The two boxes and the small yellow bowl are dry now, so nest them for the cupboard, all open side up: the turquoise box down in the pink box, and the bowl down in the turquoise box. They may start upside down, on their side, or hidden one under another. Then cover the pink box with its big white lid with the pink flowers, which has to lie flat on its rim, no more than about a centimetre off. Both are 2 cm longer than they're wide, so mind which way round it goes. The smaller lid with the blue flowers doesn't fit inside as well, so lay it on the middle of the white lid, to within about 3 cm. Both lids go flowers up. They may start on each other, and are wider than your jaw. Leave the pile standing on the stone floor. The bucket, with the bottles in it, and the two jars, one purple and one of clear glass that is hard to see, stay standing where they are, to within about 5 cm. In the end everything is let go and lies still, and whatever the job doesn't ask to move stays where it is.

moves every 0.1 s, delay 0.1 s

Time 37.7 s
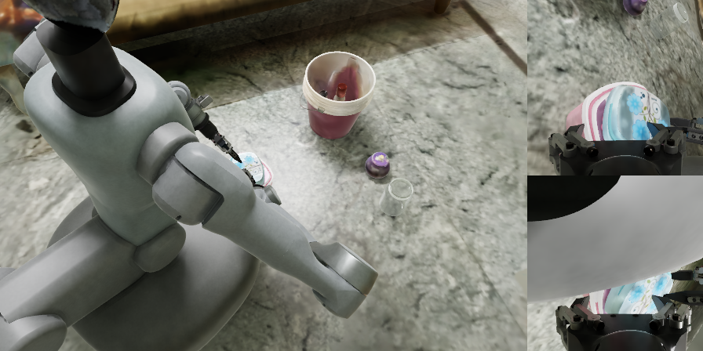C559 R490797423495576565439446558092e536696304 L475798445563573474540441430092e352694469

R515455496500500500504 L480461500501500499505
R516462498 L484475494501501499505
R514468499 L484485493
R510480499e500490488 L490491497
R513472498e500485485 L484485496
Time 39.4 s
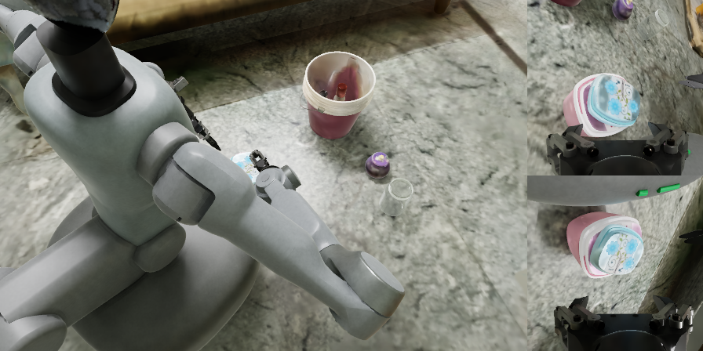C559 R500768420495576565439446558095e541678293 L460777442563573474539441429095e338672470

hold
hold
hold
hold
hold
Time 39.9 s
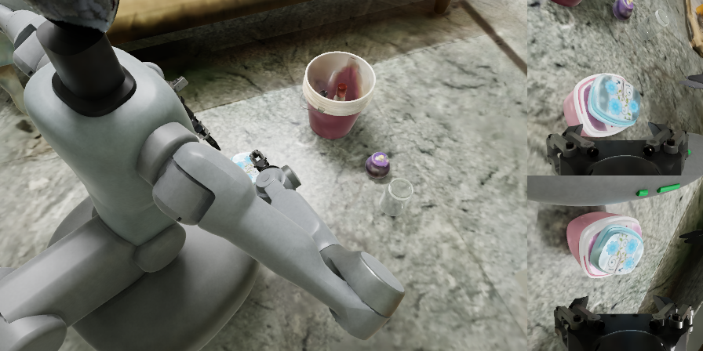C559 R500768420495576565439446558095e541678293 L460777443563573475539441429095e337672470

hold
hold
hold
hold
hold
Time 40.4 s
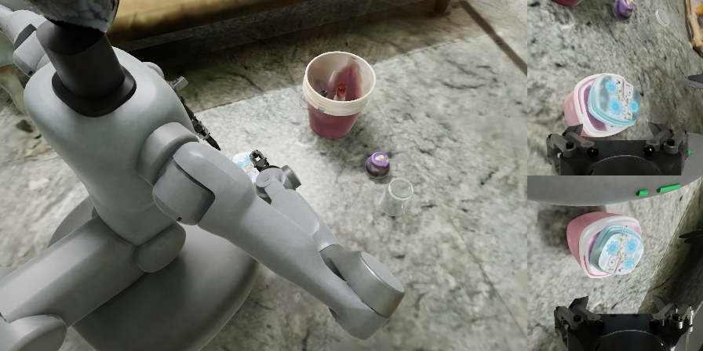C559 R500768420495576565439446558095e541678293 L460777443563573475539441429095e337672470

done
